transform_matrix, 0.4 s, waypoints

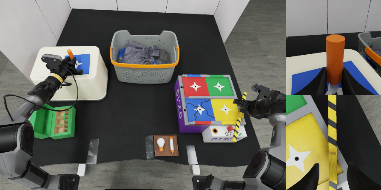R 305 -480 186, 28 -12 -95, -45 -89 -2, 35. L 525 315 260, 96 -21 -18, -21 -98 -1, 17. Camera -4 -7 857, 50 -2 -87, 1 -100 2
right matrix: 0.848 -0.450 0.280 0.305 -0.433 -0.893 -0.125 -0.480 0.306 -0.016 -0.952 0.186; gripper: 0.035
left matrix: 0.173 -0.211 0.962 0.525 -0.045 -0.978 -0.206 0.315 0.984 -0.008 -0.178 0.260; gripper: 0.017

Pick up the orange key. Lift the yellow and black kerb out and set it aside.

right matrix: 0.846 -0.454 0.280 0.301 -0.436 -0.891 -0.130 -0.479 0.308 -0.012 -0.951 0.196; gripper: 0.036
left matrix: 0.172 -0.211 0.962 0.525 -0.045 -0.978 -0.206 0.315 0.984 -0.008 -0.178 0.260; gripper: 0.003
